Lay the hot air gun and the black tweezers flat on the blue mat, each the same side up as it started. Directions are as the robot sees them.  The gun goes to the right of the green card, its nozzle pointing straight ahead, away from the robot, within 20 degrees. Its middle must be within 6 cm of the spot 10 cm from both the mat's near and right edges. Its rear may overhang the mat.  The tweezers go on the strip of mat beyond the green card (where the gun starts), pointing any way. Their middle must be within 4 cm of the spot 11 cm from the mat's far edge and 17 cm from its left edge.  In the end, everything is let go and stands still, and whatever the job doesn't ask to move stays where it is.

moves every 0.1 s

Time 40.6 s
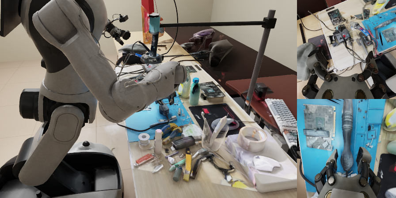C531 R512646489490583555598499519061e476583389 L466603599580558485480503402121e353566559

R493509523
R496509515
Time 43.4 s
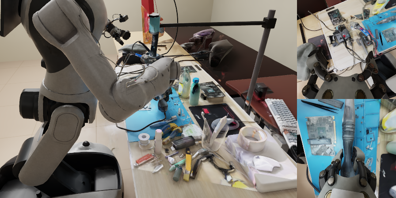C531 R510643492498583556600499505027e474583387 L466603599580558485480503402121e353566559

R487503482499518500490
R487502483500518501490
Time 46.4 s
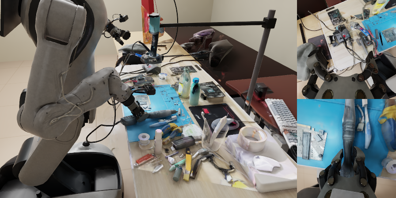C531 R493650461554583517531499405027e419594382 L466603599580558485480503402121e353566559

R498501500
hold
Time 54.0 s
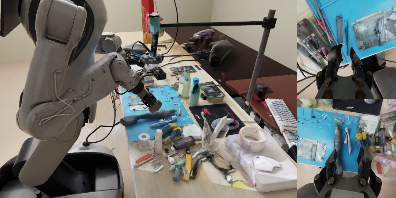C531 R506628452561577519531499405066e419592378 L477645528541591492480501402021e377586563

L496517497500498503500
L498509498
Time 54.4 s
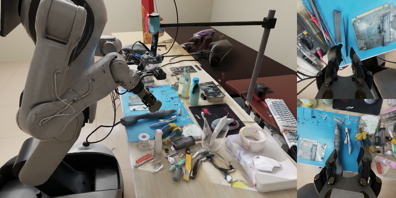C531 R506628452561577519531499405066e419592378 L476650528539592493481500402021e377587562

L500508499501499501500
L499507499
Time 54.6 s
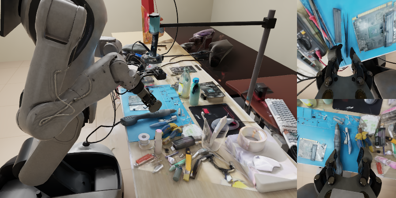C531 R506628452561577519531499405066e419592378 L475651528539592494482501402021e377587561

L500504498
L500504500
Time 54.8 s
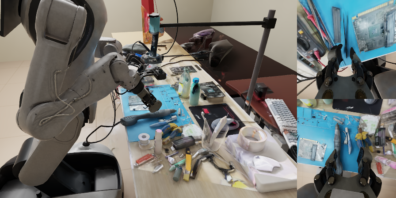C531 R506628452561577519531499405066e419592378 L475652527538592494482501402021e377587561

L500504500
L500505500
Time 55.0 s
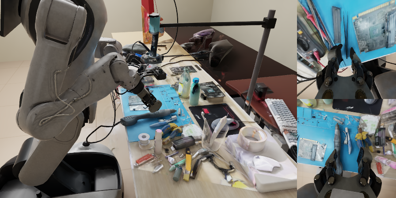C531 R506628452561577519531499405066e419592378 L476653528539592494482501402021e377587561

L500506499
L500504499
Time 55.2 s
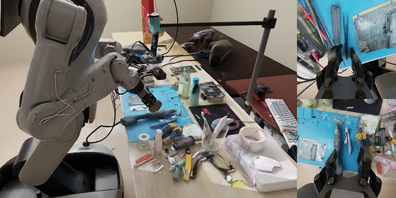C531 R506628452561577519531499405066e419592378 L475654528538592494482501402021e377587561

Le501499504
Le501499505
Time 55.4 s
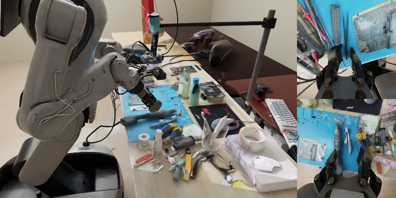C531 R506628452561577519531499405066e419592378 L475654527538592494482501402021e378587561

hold
hold
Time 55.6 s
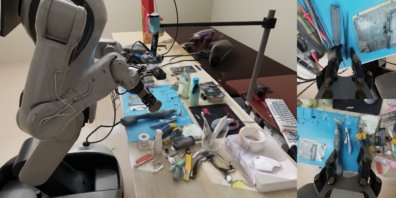C531 R506628452561577519531499405066e419592378 L476654527538592494482501402021e378587562

hold
L500500500500500500494
L500500500500500500494
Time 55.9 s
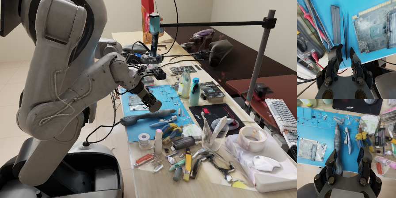C531 R506628452561577519531499405066e419592378 L476654527538592494482501402018e378587562

L500500500500500500490
L500500500500500500491
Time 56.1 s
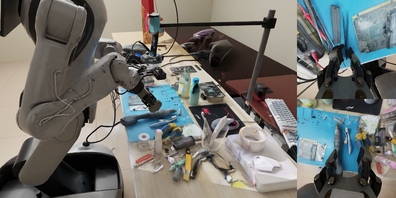C531 R506628452561577519531499405066e419592378 L476654527538592494482501402011e378587562

L500500500500500500493
L500500500500500500495
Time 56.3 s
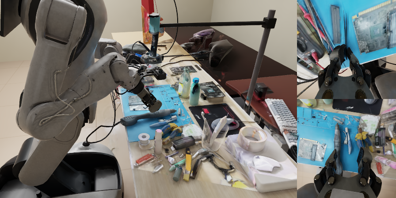C531 R506628452561577519531499405066e419592378 L476654527538592494482501402005e378587562

L500500500500500500495
hold
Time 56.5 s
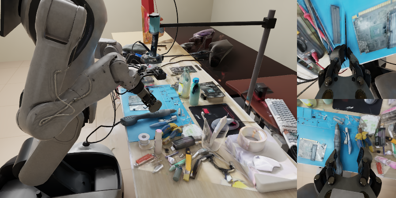C531 R506628452561577519531499405066e419592378 L476654527538592494482501402004e378587562

hold
hold
L500493500500500500504
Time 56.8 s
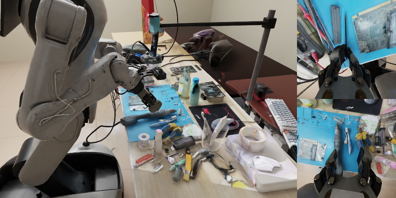C531 R506628452561577519531499405066e419592378 L475654527538592494482501402003e378587562

L500487500
L501482500
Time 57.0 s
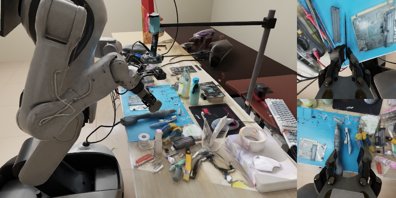C531 R506628452561577519531499405066e419592378 L475651527538592494482501402003e378587562

L501482501
L501489501
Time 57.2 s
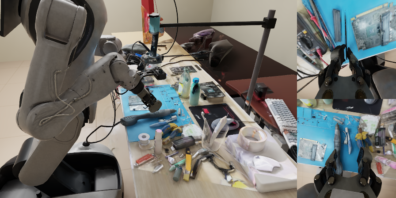C531 R506628452561577519531499405066e419592378 L475648527538592494482501402003e378587562

L501496501
hold
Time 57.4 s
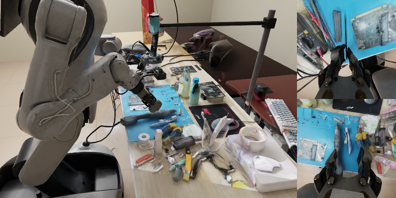C531 R506628452561577519531499405066e419592378 L475648527538592494482501402003e378587563

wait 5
L506500501500508500500
L513500501500516500500
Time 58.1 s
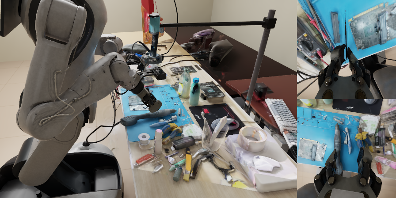C531 R506628452561577519531499405066e419592378 L476648526537592490474500404004e380587565

L518500507500518499500
L518501508500518499500
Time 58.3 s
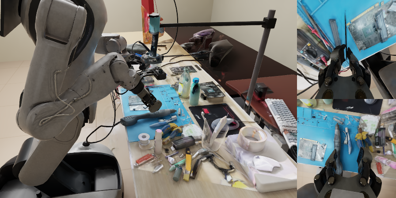C531 R506628452561577519531499405066e419592378 L480648527536592484461500408004e384587568

L518501510501517499500
L519500509501517500500
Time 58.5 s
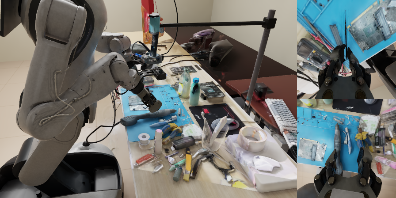C531 R506628452561577519531499405066e419592378 L483648528533592480449500414004e388586572

L519500510501518500500
L519500510501518499500
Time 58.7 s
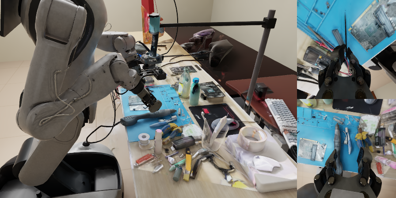C531 R506628452561577519531499405066e419592378 L486648530531592476438500422004e393586575

L518501509501518499500
L518501508500518500500
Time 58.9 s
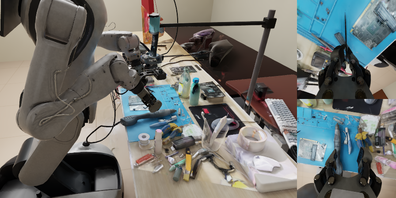C531 R506628452561577519531499405066e419592378 L489648531527592472428500431004e398585578

L518501507500518500500e529494514
L519501507500517499500e529493513
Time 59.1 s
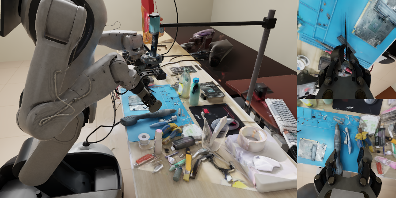C531 R506628452561577519531499405066e419592378 L493648532523592468419500441004e404584580

L518501506501518500500
L518501505501518500500
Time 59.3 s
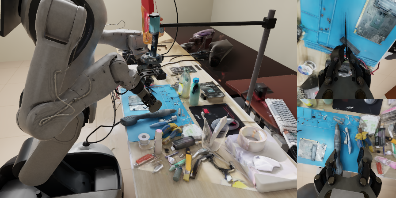C531 R506628452561577519531499405066e419592378 L496648533519592466412500453004e410583582

L519500502500518500500
L518501499500518500500e534490508
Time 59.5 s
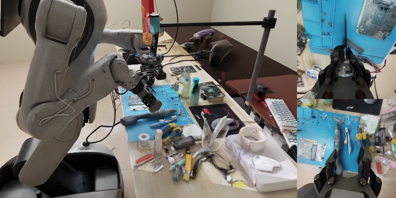C531 R506628452561577519531499405066e419592378 L499648532514592463406500465004e416582582

L519500496500518499500e536488507
L518501496501518500500
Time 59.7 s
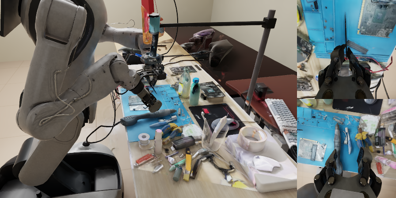C531 R506628452561577519531499405066e419592378 L502648531509592461403501478004e423579584

L518501488501518500500
L518501483501519500500e556459513
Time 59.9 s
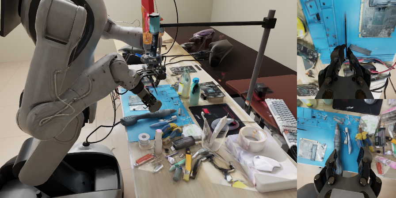C531 R506628452561577519531499405066e419592378 L506648527504591459400500490004e432574586

L514501483502515500500e546467505
L511501488503509500500
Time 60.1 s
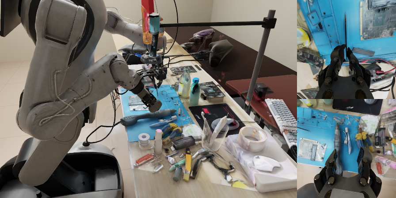C531 R506628452561577519531499405066e419592378 L508648524501592461400501499004e441569586

L506501484501506500500
L504501486500505500500
